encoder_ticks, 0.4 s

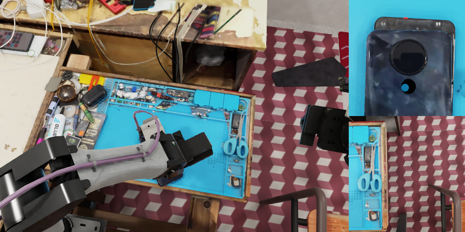R joints -13 73 91 -79 -6 -10, 271 -295 322, 48 -1 -88, -2 -100 0, 90. L joints -54 107 61 -43 -29 -89, 249 43 49, 40 27 -88, 58 -82 1, 90. Camera 53 -37 798, 37 6 -93, 16 -99 0
1901,2880,3079,1148,1984,1931,90,1431,3261,2738,1559,1723,1034,90

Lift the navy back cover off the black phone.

1901,2880,3079,1148,1984,1931,90,1429,3280,2713,1611,1729,1048,90
